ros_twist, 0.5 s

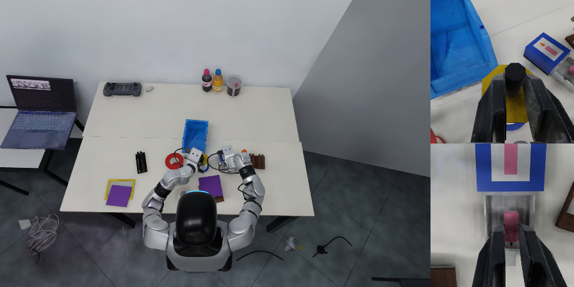R 361 -128 34, 29 7 -96, 26 -97 1, 12. L 370 6 119, 75 -40 -52, -47 -88 0, 15. Camera -102 -35 1129, 48 -2 -88, 0 -100 2

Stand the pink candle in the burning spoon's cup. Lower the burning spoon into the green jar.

right_twist: {linear: {x: -0.089, y: -0.023, z: 0.017}, angular: {x: 0.07, y: -0.11, z: 0.52}}
right_gripper: {position: 0.000}
left_twist: {linear: {x: 0.000, y: 0.000, z: 0.000}, angular: {x: 0.00, y: 0.00, z: 0.00}}
left_gripper: {position: 0.000}
